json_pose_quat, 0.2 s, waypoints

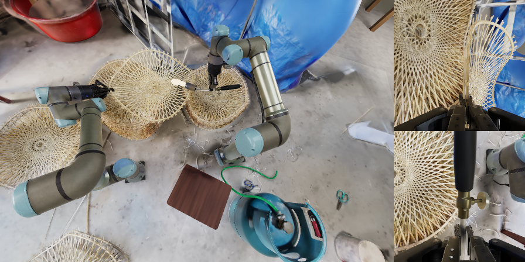R 345 -186 444, -25 2 -97, -97 3 25, 10. L 453 410 383, 45 -72 -52, 43 -34 84, 3. Camera -199 73 1164, 36 -15 -92, -19 -98 9
{"right": {"position": [0.345, -0.186, 0.444], "rotation": [0.084, 0.691, -0.712, -0.092], "gripper": 0.010}, "left": {"position": [0.453, 0.410, 0.383], "rotation": [0.479, 0.813, 0.319, 0.092], "gripper": 0.003}}

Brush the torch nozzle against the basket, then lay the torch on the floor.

{"right": {"position": [0.335, -0.201, 0.443], "rotation": [0.084, 0.692, -0.711, -0.093], "gripper": 0.000}, "left": {"rotation": [0.479, 0.812, 0.320, 0.092], "gripper": 0.000}}
